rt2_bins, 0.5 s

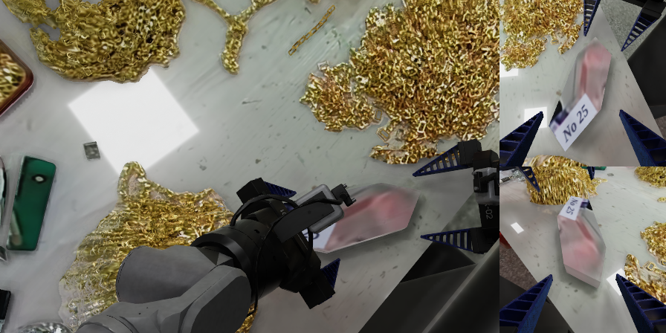R 109 -113 37, 60 61 -52, 71 -70 0, 87. L 204 24 92, -19 -62 -76, -96 28 0, 103. Camera 187 169 973, 15 -17 -97, -75 -66 0

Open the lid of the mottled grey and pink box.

0 137 137 113 128 127 128 47 124 119 115 128 128 128 0
